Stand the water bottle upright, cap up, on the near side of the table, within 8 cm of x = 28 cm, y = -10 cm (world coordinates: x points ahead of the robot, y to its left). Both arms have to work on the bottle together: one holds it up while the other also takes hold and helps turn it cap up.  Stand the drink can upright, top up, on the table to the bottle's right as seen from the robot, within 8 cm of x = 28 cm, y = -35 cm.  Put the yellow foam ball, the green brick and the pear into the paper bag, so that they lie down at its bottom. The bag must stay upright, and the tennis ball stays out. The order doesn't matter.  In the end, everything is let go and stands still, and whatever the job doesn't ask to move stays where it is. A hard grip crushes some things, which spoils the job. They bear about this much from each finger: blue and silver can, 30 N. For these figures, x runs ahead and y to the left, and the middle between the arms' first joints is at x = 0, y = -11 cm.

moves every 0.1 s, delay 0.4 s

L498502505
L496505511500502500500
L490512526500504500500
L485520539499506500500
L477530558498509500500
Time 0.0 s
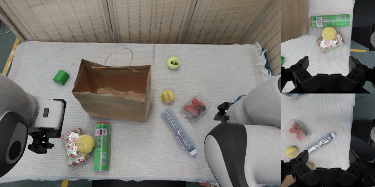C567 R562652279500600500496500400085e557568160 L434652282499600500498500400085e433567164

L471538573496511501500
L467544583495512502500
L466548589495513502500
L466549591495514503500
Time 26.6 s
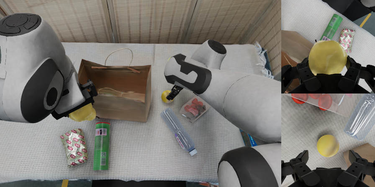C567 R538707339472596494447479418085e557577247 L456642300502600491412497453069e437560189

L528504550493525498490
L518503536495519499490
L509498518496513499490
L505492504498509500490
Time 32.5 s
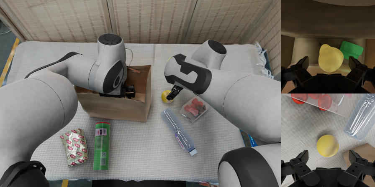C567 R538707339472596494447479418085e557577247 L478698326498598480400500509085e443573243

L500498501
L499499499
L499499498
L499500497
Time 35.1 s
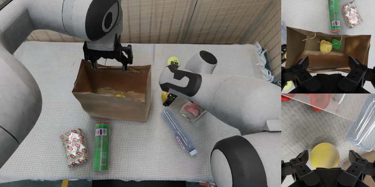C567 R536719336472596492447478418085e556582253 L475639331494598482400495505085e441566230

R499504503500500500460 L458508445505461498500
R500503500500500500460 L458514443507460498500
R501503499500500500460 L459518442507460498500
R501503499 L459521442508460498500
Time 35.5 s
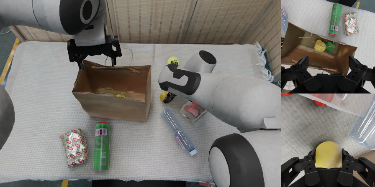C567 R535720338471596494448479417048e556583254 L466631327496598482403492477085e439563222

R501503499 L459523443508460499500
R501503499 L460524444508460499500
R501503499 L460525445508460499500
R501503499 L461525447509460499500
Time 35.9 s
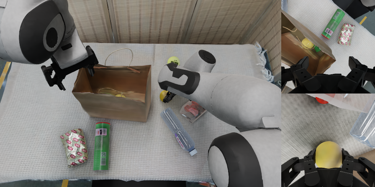C567 R534721339471596494448479417048e556583254 L452633314499599486421490439085e436560205

R501503498 L461526448509461500500
R501503498 L467524453509465500500
R501503498 L471522458508470500500
R501503498 L481517468507478499500
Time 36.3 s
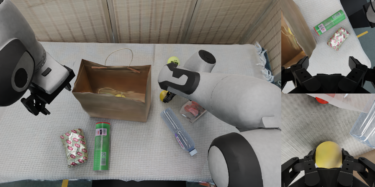C567 R534721339471596494448479417048e556583254 L437639301499600490454491412085e436560188

R501503498 L487514476506484499500
R501503498 L495511485506491499500
R501503498 L500509491505495499500
R501503498 L503508494504497499500
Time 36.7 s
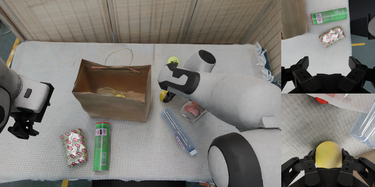C567 R534721339471596494448479417048e556583254 L426644289499600495487495401085e439564174

R501503498 L504507495504498499500
R501503498 L504507495504499498500
R501503498 L504507495503500498500
R501503498 L504506494503500498500
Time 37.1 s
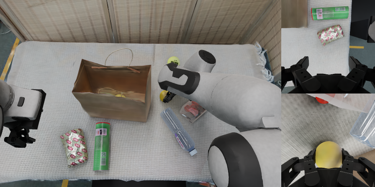C567 R534721339471596494448479417048e556583254 L422645285499600497497497400085e441566169

R501503498 L504504495
R501503498 L503501497
R501503498 L502499498
R501503498
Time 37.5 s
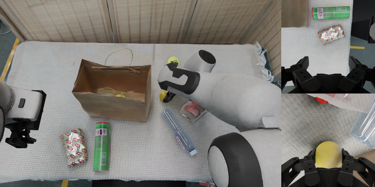C567 R534721339471596494448479417048e556583254 L423646285499600498498498400085e442566168

R501503498
R501503498 L500500502
R501503498 L500501502
R501503498 L500501502
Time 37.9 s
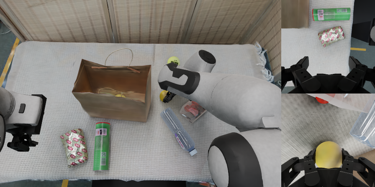C567 R534721339471596494448479417048e556583254 L423647283500600501500501400085e443567165

R501503498 L500501502
R501503498 L500501502
R501503498 L500501502
R501503498 L500501502
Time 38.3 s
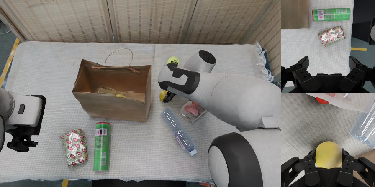C567 R534721339471596494448479417048e556583254 L424647283500600501498501400085e443568165

R501503498 L500501502
R501503498 L500501502
R501503498 L500501502
R501503498 L500500502
R501503498 L500499502
R501503498 L500498502
R501503498 L500497502
R501503498 L500497502
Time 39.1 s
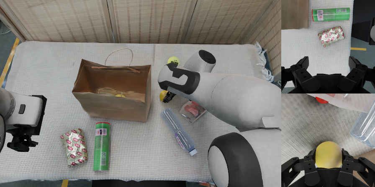C567 R534721339471596494448479417048e556583254 L424647283500600500498500400085e443567165

R501503498 L500498501
R501503498
R501503498
R501503498
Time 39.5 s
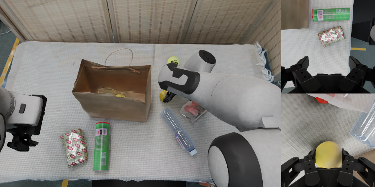C567 R534721339471596494448479417048e556583254 L424647284500600500498500400085e443567166

R501497498
R501492498
R502477498499501499490
R503462498499502499490
R505437497498505498490
R507417494497508497490
R509401490495511495490
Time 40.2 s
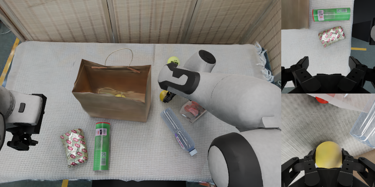C567 R534720339471596494448479417048e556583254 L424647284500600500498500400085e443567166

R510394487494513493490
R507394484493517491490
R504397483493520490490
R496403481491523488490
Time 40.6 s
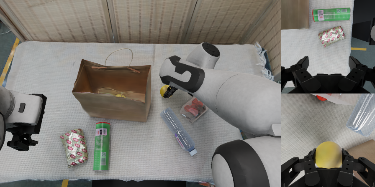C567 R534708341470595495444479420048e556579249 L424647284500600500498500400085e443567166

R490407481490526487490
R478414481489530485490
R468420481489533484490
R454434481489534484490
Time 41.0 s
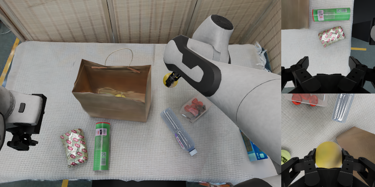C567 R534679341475597495431478431048e555569235 L424647284500600500498500400085e443567166

R445445482489535483490
R439460483489533484490
R437472486490532484490
R445485491491527485490
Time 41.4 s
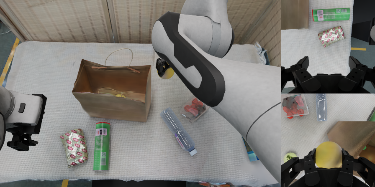C567 R523654337483598491412481456048e553566227 L424647284500600500498500400085e443567166

R455493496493524486490
R472496499495518489490
R486495501496515490490
R501492500498510492490
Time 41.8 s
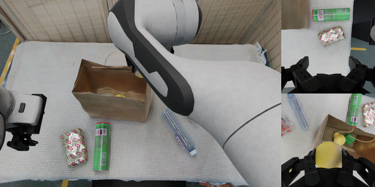C567 R500642331490598485402488487048e548567229 L424647284500600500498500400085e443567166

R510489500499507493490
R513488498500505493490
R514488497500504493490
R514488496500504494490
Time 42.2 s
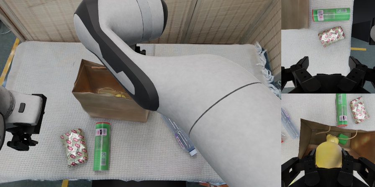C567 R486644330493598480400494504048e542571235 L424647284500600500498500400085e443567166

R514489496500504494490
R511491497500503495490
R508493497500502497490
R505495497
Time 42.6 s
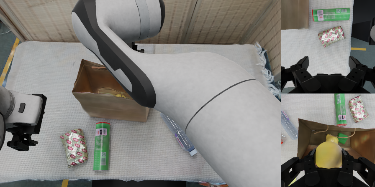C567 R486644331494598480400495506048e541572236 L424647284500600500498500400085e443567166

R503497497
R502499497
R501500497
R501501498
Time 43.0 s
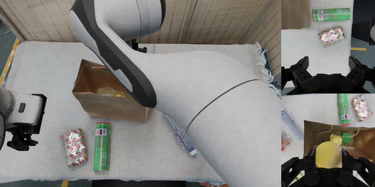C567 R488642330498598480400499509048e541572236 L424647284500600500498500400085e443567166

R501502498
R501502498
R501502498
R500501498
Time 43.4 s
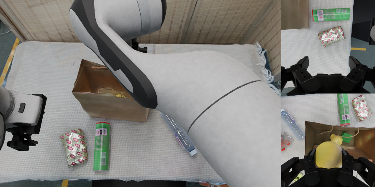C567 R489641330498598480400500509048e542571236 L424647284500600500498500400085e443567166

hold
hold
hold
hold
hold
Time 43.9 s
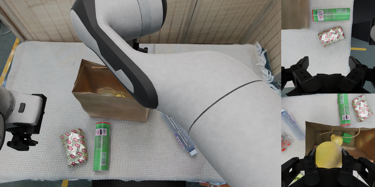C567 R489641330498598479400500509048e542571235 L424647284500600500498500400085e443567166

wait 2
R494503501
R489504501
R484516499501499500490
R480527499
R483548498
R488565498
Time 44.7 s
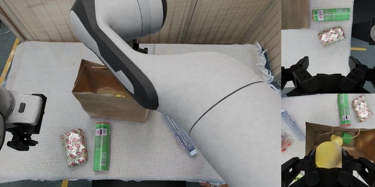C567 R489641329498598479400500509048e542571235 L424647284500600500498500400085e443567166

R493581498
R496590498
R497592497
R496590497e476518516
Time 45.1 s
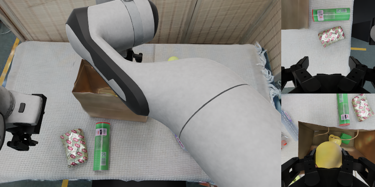C567 R485648328499598481400500507048e540571235 L424647284500600500498500400085e443567166

R495577498e474518514
R495566500
R494546503
R494531504
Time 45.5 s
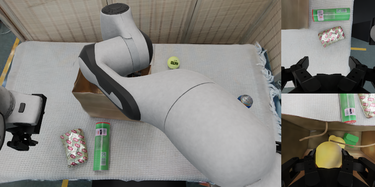C567 R485675327499598481400501509048e538574238 L424647284500600500498500400085e443567166

R495517506500498502490
R496509507500498502490e483507499
R496505507500498502527e482506497
R495504506501497502527
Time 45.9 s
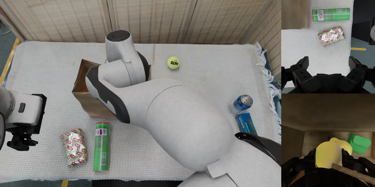C567 R485695325500598480401502510048e532578241 L424647284500600500498500400085e443567166

R494505505501497501527
R494505504500497502522
R495505505500498502511
R496505506e487506500
